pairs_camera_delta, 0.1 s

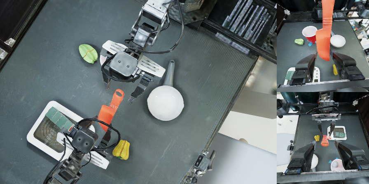R -46 2 839, -38 78 50, -88 -48 7, 56. L -99 87 954, 43 -65 63, 86 50 -9, 37. Camera 1156, 0 -16 -99

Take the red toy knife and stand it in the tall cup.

R: position x=-2 y=+7 z=+13 rotation rx=+1.1 ry=+0.2 rz=-0.3 grip=-1 | L: position x=+0 y=+0 z=+0 rotation rx=+0.1 ry=-0.1 rz=+0.1 grip=-37
